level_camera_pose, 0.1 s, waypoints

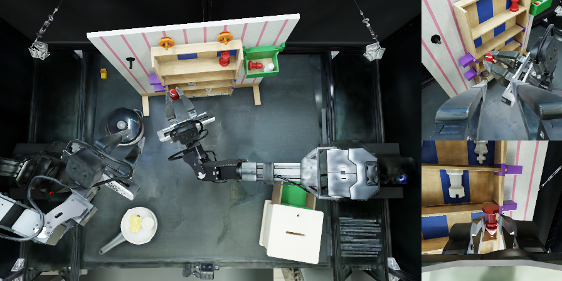R -86 631 182, -38 -7 92, -92 3 -38, 18. L -153 518 61, 49 40 77, 84 1 -54, 26. Camera 855, 1 99 11, 100 -1 0
R479658295462493592408503462018 L462629265549540577584501446026

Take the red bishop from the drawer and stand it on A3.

R479654296462492592407502462000 L462629265548540578585502447025
